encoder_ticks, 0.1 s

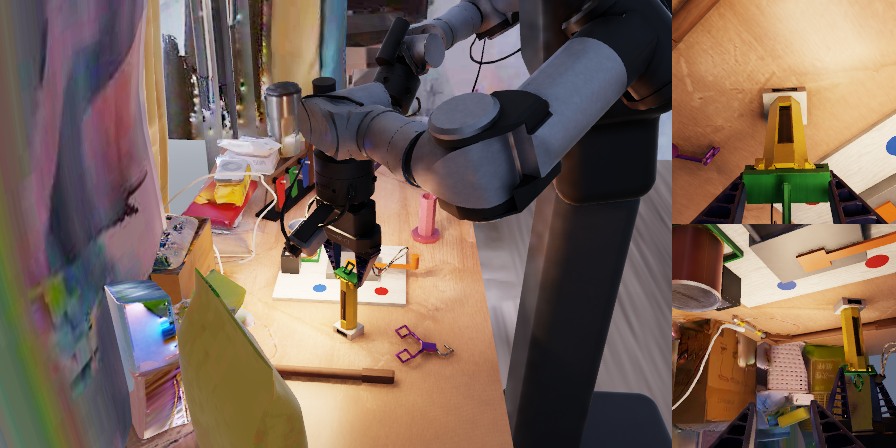R joints -25 -64 41 -121 -70 32 70, 350 -64 170, 33 67 -67, -90 44 0, 33. L joints -56 56 -55 -103 71 85 -18, 349 181 115, 0 -1 -100, 78 -63 1, 48. Camera 296 1116 759, 7 -86 -51, -100 -7 0
1765,1321,2515,671,1250,2412,2846,33,1409,2687,1422,876,2861,3013,1843,48

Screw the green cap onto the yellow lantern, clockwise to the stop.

1765,1321,2515,671,1250,2412,2846,34,1408,2683,1417,882,2860,3015,1844,64
